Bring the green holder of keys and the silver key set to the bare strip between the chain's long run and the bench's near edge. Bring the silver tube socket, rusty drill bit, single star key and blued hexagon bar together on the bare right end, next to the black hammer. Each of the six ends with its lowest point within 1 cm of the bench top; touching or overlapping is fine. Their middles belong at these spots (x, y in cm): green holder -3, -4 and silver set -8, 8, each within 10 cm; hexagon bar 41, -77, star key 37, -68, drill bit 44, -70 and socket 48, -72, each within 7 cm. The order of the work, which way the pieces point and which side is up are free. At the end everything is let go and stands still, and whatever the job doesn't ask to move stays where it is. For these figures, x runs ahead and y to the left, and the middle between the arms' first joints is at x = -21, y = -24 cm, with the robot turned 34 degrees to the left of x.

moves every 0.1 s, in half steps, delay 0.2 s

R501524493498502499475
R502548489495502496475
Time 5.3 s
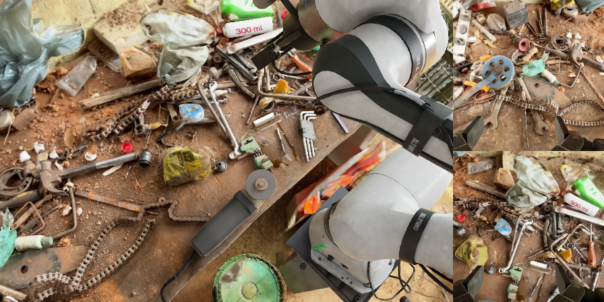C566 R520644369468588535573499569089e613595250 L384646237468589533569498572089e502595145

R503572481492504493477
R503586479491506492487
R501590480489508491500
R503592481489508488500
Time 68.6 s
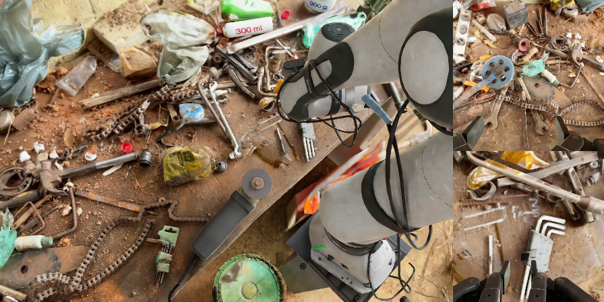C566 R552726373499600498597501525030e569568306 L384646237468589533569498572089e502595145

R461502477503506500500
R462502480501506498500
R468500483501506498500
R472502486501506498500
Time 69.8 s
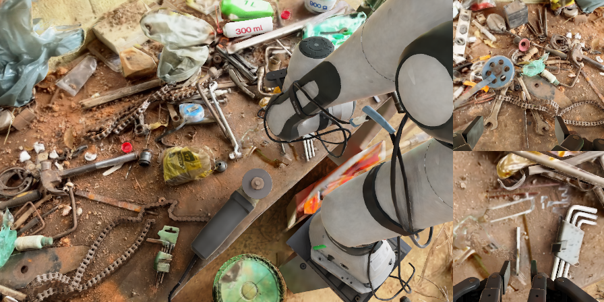C566 R542727366499600499597501523030e567568304 L384646237468589533569498572089e502595145

R490510499
R490510499
R491510498
R494506500
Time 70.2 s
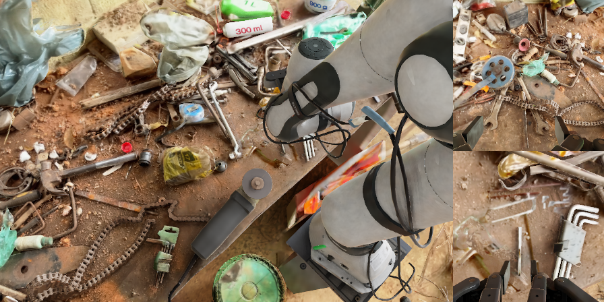C566 R541727366499600499597501522030e566568304 L384646237468589533569498572089e502595145

R496504502
R499500504
R498498506
R498498506
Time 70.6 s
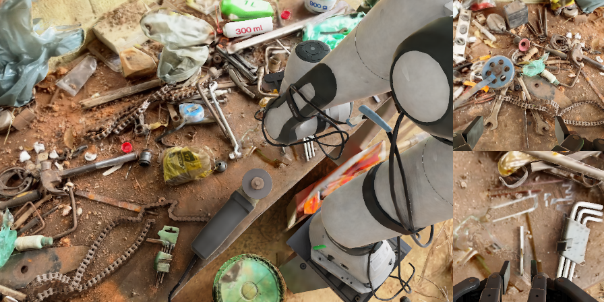C566 R541729365499600499598501521030e566568306 L384646237468589533569498572089e502595145

R499498504
hold
hold
hold
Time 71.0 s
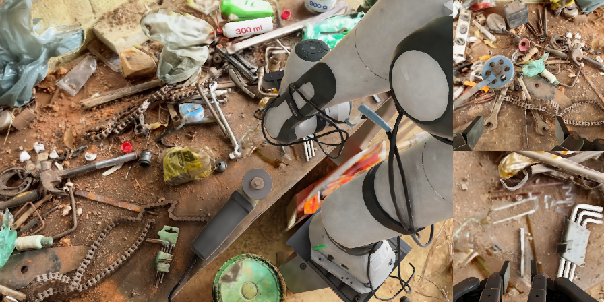C566 R540728366499600500598501521030e565568306 L384646237468589533569498572089e502595145

hold
R501522498
R500538500
R499550502
R499544502
R500542503
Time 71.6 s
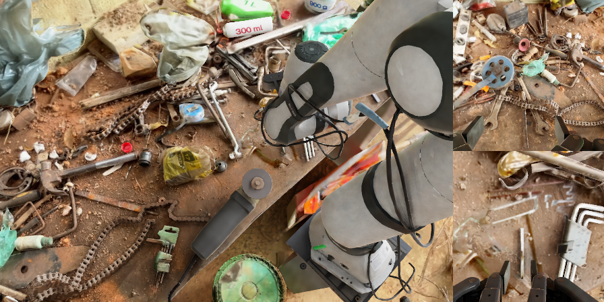C566 R540730365499600499598501521030e564569309 L384646237468589533569498572089e502595145

R499536504
R499532504
R499528504
R499522504
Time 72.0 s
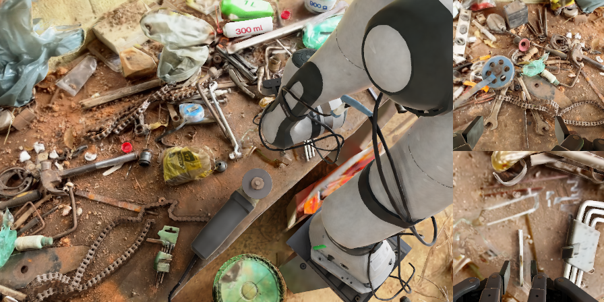C566 R540736365500600499598501519030e561571316 L384646237468589533569498572089e502595145

R500520506
R500520506
R502516504
R502514504
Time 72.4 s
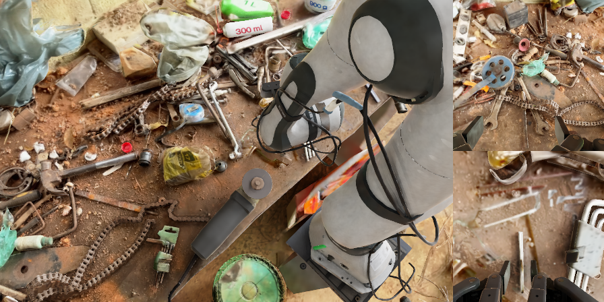C566 R540739365500600498598501519030e558573321 L384646237468589533569498572089e502595145

R503512505
R503508505
R503504505
R505502504
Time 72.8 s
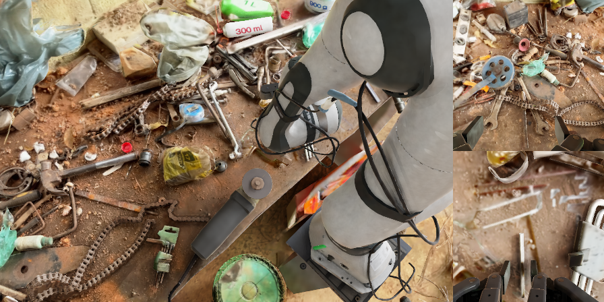C566 R540741365500600498598500519030e557574324 L384646237468589533569498572089e502595145

R506500505
R505500504
R506500502
R504500501
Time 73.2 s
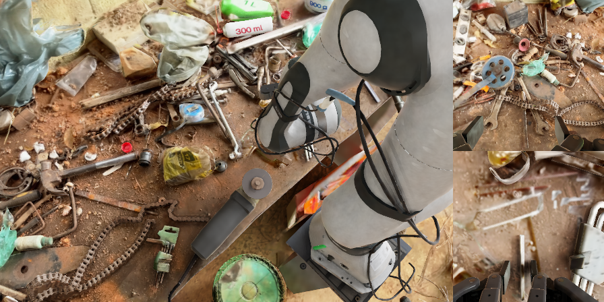C566 R540742366500600499598501520030e557574325 L384646237468589533569498572089e502595145

hold
hold
hold
hold
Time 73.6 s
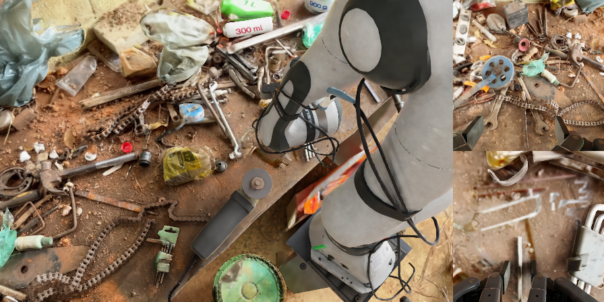C566 R540742366499600499598501521030e557574325 L384646237468589533569498572089e502595145

hold
R500500497500500500471
R500500497500500500471
R500500497500500500473
R501500498500500500483
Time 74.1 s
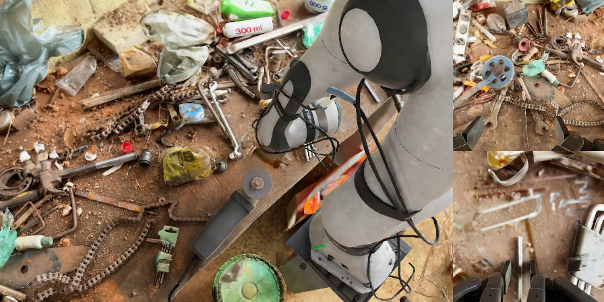C566 R540742366499600499598501521022e557574325 L384646237468589533569498572089e502595145

R501500498500500500493
R501500498500500500495
R501480498500500500495
R501460498500500500495
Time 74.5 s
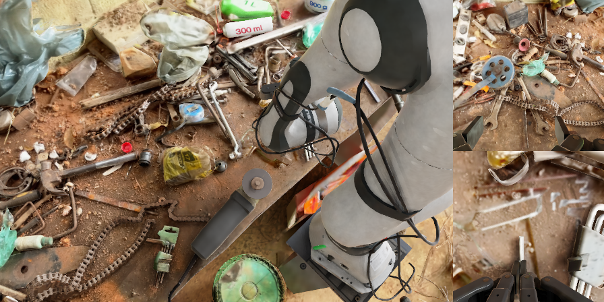C566 R540742366499600499598501521006e557574324 L384646237468589533569498572089e502595145

R506434500
R510410501
R529404512498508499495
R547406519501514498495
R566424528501522498495
